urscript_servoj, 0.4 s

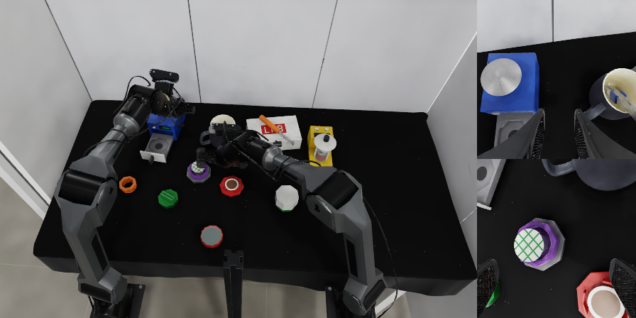R joints 44 116 -91 1 38 34, 370 63 86, 37 41 -84, 23 -91 -34, 99. L joints -17 102 -94 3 46 -6, 481 177 192, 61 -16 -78, -21 -98 4, 26. Camera -243 -19 961, 58 1 -81, 2 -100 0
servoj([0.7679, 2.0229, -1.5950, 0.0172, 0.6588, 0.5925]) # right
rq_move(3) # right
servoj([-0.2945, 1.7764, -1.6467, 0.0439, 0.8100, -0.0970]) # left
rq_move(189) # left

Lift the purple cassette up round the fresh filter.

servoj([0.8363, 2.0824, -1.6662, -0.1069, 0.6856, 0.3942]) # right
rq_move(0) # right
rq_move(188) # left
